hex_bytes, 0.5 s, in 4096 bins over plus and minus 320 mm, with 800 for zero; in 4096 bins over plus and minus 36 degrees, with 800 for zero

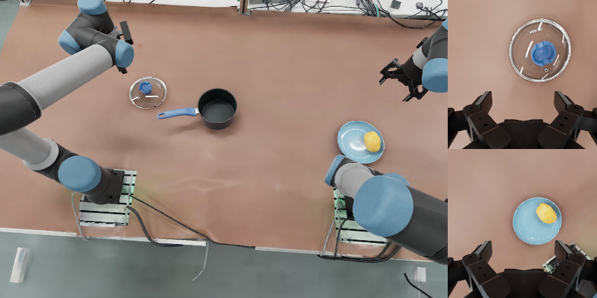R 578 799 497, 0 100 -2, 71 -1 -70, 85. L -414 936 709, -1 100 -1, 33 -1 -94, 85. Camera 1124, 0 94 34, 100 0 0

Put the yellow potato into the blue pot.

800800800800800800005802801801800800800000
